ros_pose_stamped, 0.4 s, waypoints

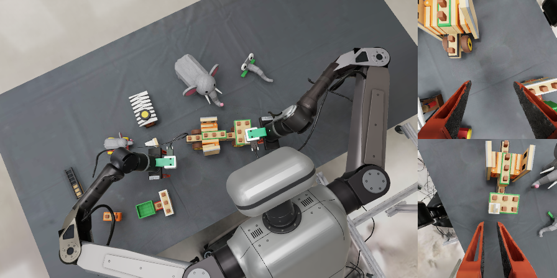R 265 -127 206, 15 30 -94, 93 -36 3, 21. L 357 204 122, -18 -41 -90, -89 46 -3, 71. Camera 151 139 1281, 18 -10 -98, -49 -87 0
right_pose: {position: {x: 0.2646, y: -0.1270, z: 0.2060}, orientation: {x: -0.810, y: -0.562, z: -0.147, w: 0.082}}
right_gripper: {position: 0.0210}
left_pose: {position: {x: 0.3572, y: 0.2037, z: 0.1219}, orientation: {x: 0.505, y: -0.832, z: 0.132, w: 0.187}}
left_gripper: {position: 0.0710}

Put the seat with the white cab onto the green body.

right_pose: {position: {x: 0.2464, y: -0.1296, z: 0.2288}, orientation: {x: -0.786, y: -0.595, z: -0.153, w: 0.070}}
left_pose: {position: {x: 0.2609, y: 0.3358, z: 0.1218}, orientation: {x: 0.624, y: -0.775, z: 0.069, w: 0.075}}
left_gripper: {position: 0.0725}
